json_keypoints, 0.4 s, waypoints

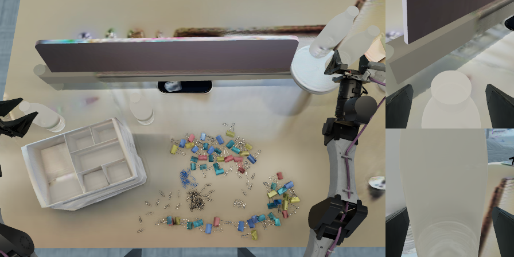R 734 -492 251, 95 -17 25, -17 -99 -1, 76. L 583 501 203, 76 -64 -1, -64 -76 0, 66. Camera 316 -3 1002, 24 -1 -97, 0 -100 1
{"right": {"points": [619.0, -471.5, 221.1, 741.8, -444.1, 250.9, 725.4, -539.0, 250.2]}, "left": {"points": [491.7, 578.6, 204.1, 555.6, 468.3, 203.6, 611.2, 534.2, 203.3]}}

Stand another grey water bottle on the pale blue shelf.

{"right": {"points": [625.7, -471.1, 201.2, 749.4, -443.5, 227.2, 732.9, -538.8, 226.9]}, "left": {"points": [491.6, 578.6, 204.2, 555.7, 468.5, 203.7, 611.0, 534.0, 203.4]}}
